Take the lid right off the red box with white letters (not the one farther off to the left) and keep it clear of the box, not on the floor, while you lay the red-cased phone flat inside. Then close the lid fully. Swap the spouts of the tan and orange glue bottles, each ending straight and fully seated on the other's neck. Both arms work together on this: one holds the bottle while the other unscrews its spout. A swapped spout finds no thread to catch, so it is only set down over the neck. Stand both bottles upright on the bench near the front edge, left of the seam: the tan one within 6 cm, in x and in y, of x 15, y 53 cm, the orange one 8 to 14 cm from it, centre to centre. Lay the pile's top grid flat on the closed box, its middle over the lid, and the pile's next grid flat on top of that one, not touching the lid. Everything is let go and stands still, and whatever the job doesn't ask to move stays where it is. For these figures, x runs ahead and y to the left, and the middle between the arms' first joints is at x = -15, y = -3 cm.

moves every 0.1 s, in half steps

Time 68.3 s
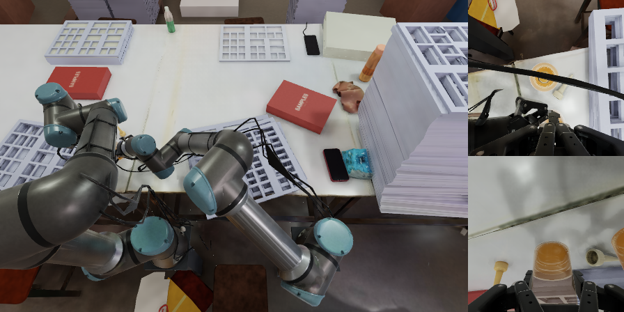C559 R361734397430564532459500409059 L360711383500600500403500525000

hold
L491506496503510497525
L482512492506518496525
L474518489508526492525
L470522485510532491525
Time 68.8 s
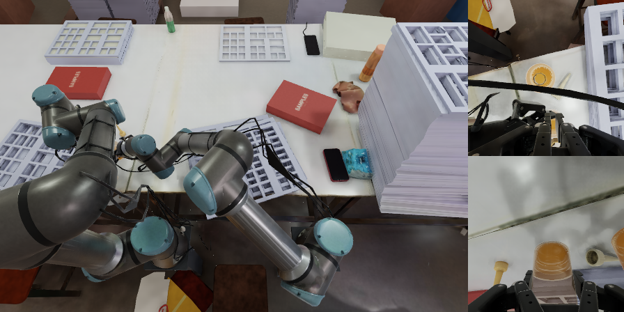C559 R361734397430564532459500409059 L359712383501600502405500531018

L466524483511534490514
L464526482511536490500
L464526482511538490500
L464526482511538490500
L464526482511538490500
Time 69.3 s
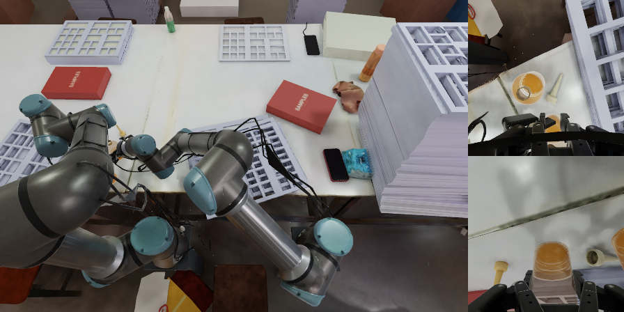C559 R361734397430564532459500409059 L354716380507600507413503549025

L462526481511538490500
L461524483513538490500
L463524484513538490500
L466526483513538490500
L468528484513536490500
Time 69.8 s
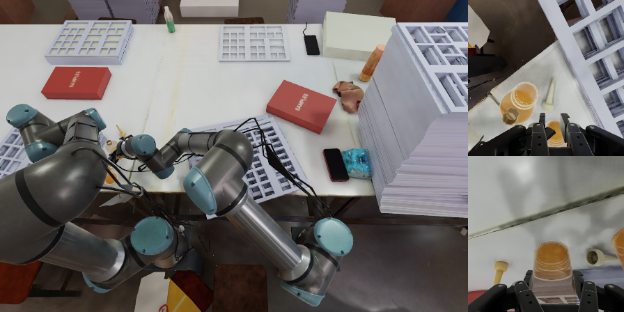C559 R361734397430564532459500409059 L349719378514599510423504564025

L475524487510528491500
L479524489510526491500
L481524489508526492500
L484522491508524492500
L487524490507524494500
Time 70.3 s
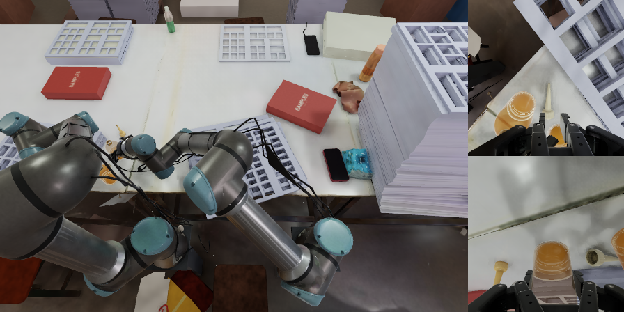C559 R361734397430564532459500409059 L345723376520597513434503575025

L489524491507522494500
L491524490507520494500
L492522492507518494500
L492520492507516494500
L494518493506516496500
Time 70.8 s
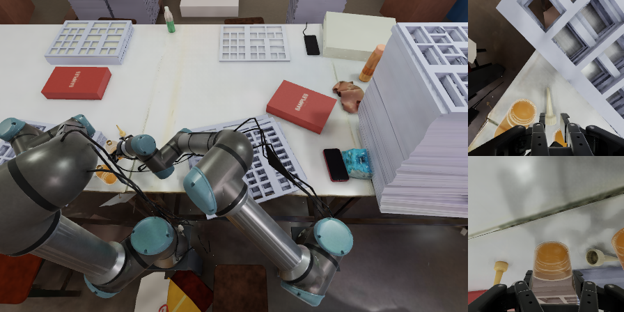C559 R361734397430564532459500409059 L344726375524596514444503583025

L496516494504514495500
L495516496504514495500
L497514497503512497500
L497514497503510497500
L497510497503508497500
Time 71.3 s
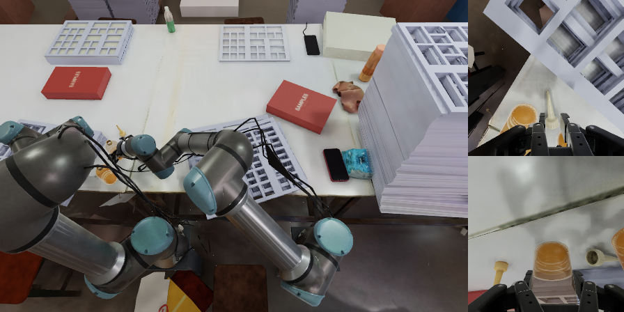C559 R361734397430564532459500409059 L343729374527595514450502586025

L497510497503508497500
L497508497503508497500
L499508497503506497500
L499508497503506499500
L499508497503506499500
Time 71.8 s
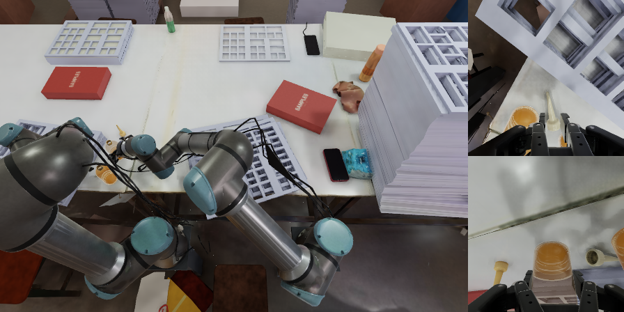C559 R361734397430564532459500409059 L343730374529595514453501588025

L499508497501506498500
L499508497501506498500
L500510496502506496500
L499508497503506497500
L497508497503506497500
